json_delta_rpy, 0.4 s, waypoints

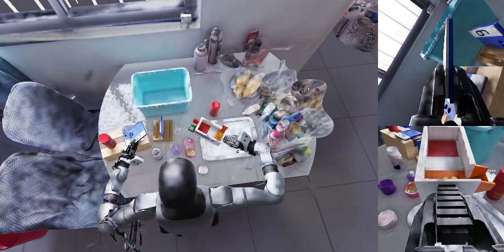R 261 -215 167, 48 81 -35, 86 -52 -1, 22. L 289 214 160, 91 -41 -3, -25 -50 -83, 8. Camera -21 -20 1068, 37 -2 -93, -8 -100 -1

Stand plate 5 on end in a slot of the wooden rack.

{"right": {"position": {"x": 0.1, "y": 0.2, "z": 0.0}, "grip": 0.00}, "left": {"position": {"x": 15.5, "y": -35.7, "z": 30.9}, "rotation": {"roll": -22.7, "pitch": 13.0, "yaw": 6.4}, "grip": 0.00}}
